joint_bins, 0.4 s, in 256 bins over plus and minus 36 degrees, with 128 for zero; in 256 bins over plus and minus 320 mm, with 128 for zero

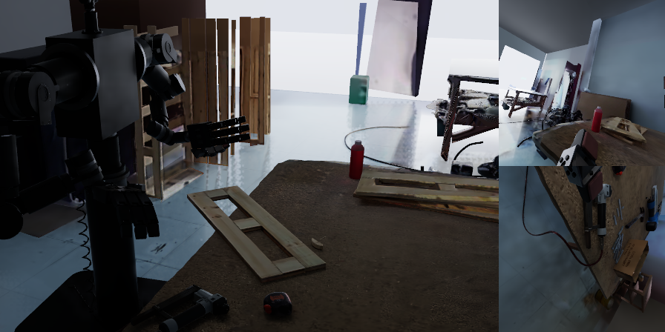R joints 95 -78 -133 -110 -90 86 63, 402 -463 193, 93 4 -36, 3 -100 -2, 117, tips -37 85 167, 69 210 227, 65 238 202, 64 257 170. L joints 81 39 157 107 111 -52 128, 403 477 202, 80 0 -60, -60 0 -80, 122, tips -34 -91 164, 69 -223 214, 65 -250 189, 62 -267 155. Torso joints 27. Base. Camera 1063 -1748 919, -23 91 -34, 97 25 0

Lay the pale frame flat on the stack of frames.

128 128 128 128 128 128 128 255 128 128 128 128 128 128 128 128 128 128 128 128 128 128 128 128 128 128 128 255 128 128 128 128 128 128 128 128 128 128 128 128 128 130 120 134
